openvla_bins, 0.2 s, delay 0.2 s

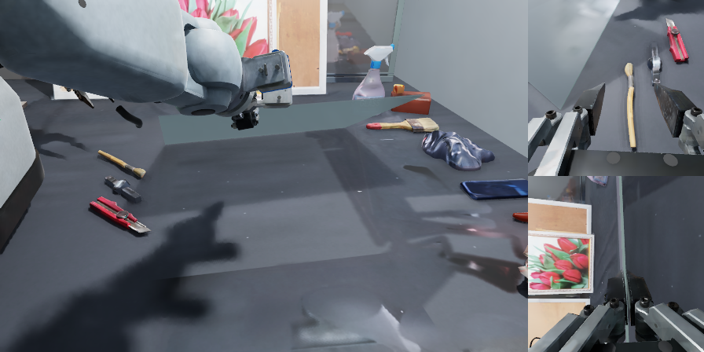R -16 -118 747, 18 0 98, 13 99 -3, 3. L -371 -170 952, 61 77 -17, -65 37 -66, 50. Camera 460, 0 -87 -49

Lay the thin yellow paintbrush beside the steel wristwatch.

130 150 131 128 128 128 0 129 128 128 128 128 128 128
